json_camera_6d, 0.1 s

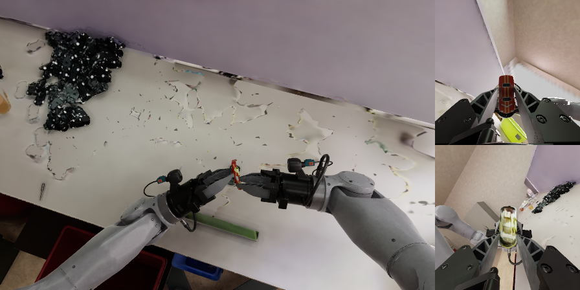R 52 84 678, -99 -13 2, 7 -35 93, 29. L 32 68 674, 83 -49 -25, -8 35 -93, 29. Camera 848, 0 -43 -90
{"right": {"position": [0.052, 0.084, 0.678], "rotation": [0.114, -0.926, -0.360, 0.066, -0.354, 0.933], "gripper": 0.029}, "left": {"position": [0.032, 0.068, 0.674], "rotation": [-0.547, -0.798, -0.254, -0.077, 0.350, -0.934], "gripper": 0.029}}

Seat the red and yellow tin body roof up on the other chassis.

{"right": {"position": [0.052, 0.084, 0.678], "rotation": [0.114, -0.926, -0.359, 0.068, -0.353, 0.933], "gripper": 0.021}, "left": {"position": [0.032, 0.069, 0.674], "rotation": [-0.547, -0.798, -0.254, -0.079, 0.351, -0.933], "gripper": 0.020}}
